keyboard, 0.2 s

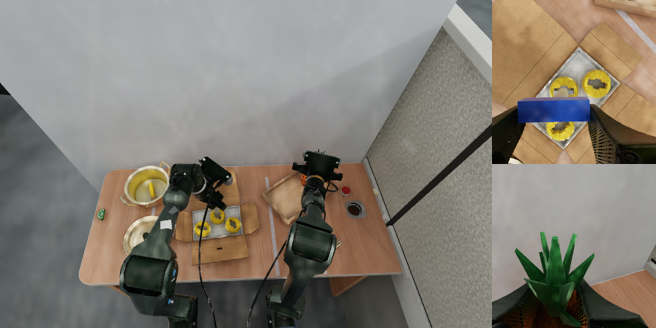R 260 843 583, 26 42 87, 96 0 -28, 29. L -111 825 426, 19 96 19, 76 -2 -65, 56. Camera 1001, 0 83 56, 100 0 0

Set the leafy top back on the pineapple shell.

R> f3 x25 L> x16
